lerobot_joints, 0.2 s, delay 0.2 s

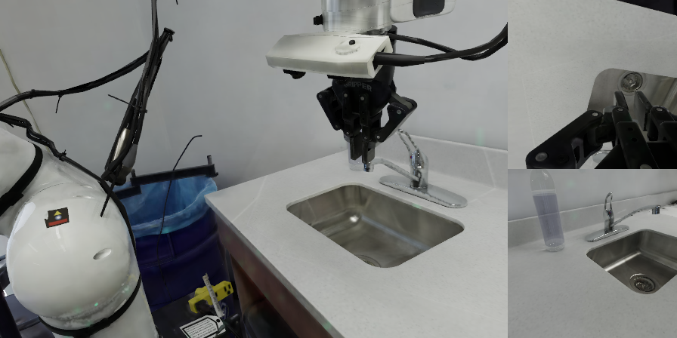R joints 1 -37 -20 -143 1 113 -24, 376 -96 266, 14 19 -97, -16 97 16, 15. Camera 44 -414 416, 42 85 -33, 86 -49 -15
{"j1.pos": 1.1, "j2.pos": -37.3, "j3.pos": -19.5, "j4.pos": -143.1, "j5.pos": 1.1, "j6.pos": 113.2, "j7.pos": -24.2, "grip.pos": 18}

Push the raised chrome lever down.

{"j1.pos": 4.4, "j2.pos": -30.4, "j3.pos": -15.6, "j4.pos": -139.6, "j5.pos": 4.0, "j6.pos": 119.8, "j7.pos": -18.1, "grip.pos": 17}
